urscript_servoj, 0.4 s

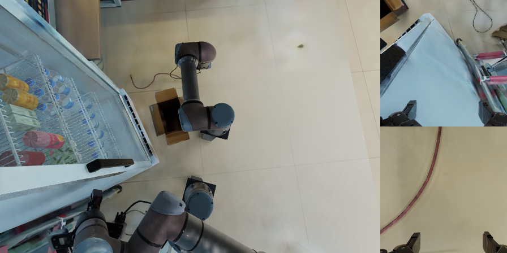R joints 20 15 59 -164 -89 95, 337 -748 68, 0 0 -100, 27 -96 0, 87. L joints 73 -126 111 -103 -82 -16, 377 272 1076, 49 -1 -87, -2 100 -2, 88. Camera 97 23 1778, 4 -15 -99, -97 -26 0
servoj([0.3490, 0.2598, 1.0302, -2.8642, -1.5596, 1.6584]) # right
rq_move(2) # right
servoj([1.2750, -2.1944, 1.9398, -1.8000, -1.4366, -0.2734]) # left
rq_move(0) # left

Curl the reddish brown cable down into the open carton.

servoj([0.3797, 0.3076, 1.1245, -3.0124, -1.5633, 2.2418]) # right
rq_move(0) # right
